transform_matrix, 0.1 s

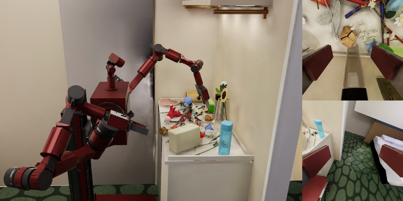R 220 -490 364, 92 1 -38, 12 -95 28, 92. L 659 402 130, 35 4 -94, -11 99 0, 68. Base. Head 22 38. Camera 242 -1503 856, 1 94 -34, 100 -1 0
right matrix: 0.361 0.124 0.924 0.220 0.310 -0.951 0.007 -0.490 0.880 0.284 -0.381 0.364; gripper: 0.092
left matrix: -0.931 -0.114 0.346 0.659 -0.107 0.993 0.040 0.402 -0.348 0.001 -0.937 0.130; gripper: 0.068
base: 0.000 0.000 0.000
head: 0.380 0.661

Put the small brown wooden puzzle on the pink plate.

right matrix: 0.360 0.124 0.925 0.220 0.310 -0.951 0.007 -0.490 0.880 0.285 -0.380 0.364
left matrix: -0.933 0.099 0.345 0.659 0.094 0.995 -0.029 0.401 -0.346 0.005 -0.938 0.114; gripper: 0.070
head: 0.378 0.659
